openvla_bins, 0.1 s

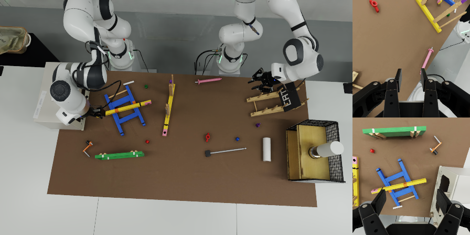R -398 -1 1125, -1 28 96, -100 4 -2, 87. L 403 -174 1258, -59 16 79, -54 -81 -23, 37. Camera 1449, 0 -27 -96

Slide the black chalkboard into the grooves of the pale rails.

128 128 128 128 128 128 254 138 128 127 133 128 122 106
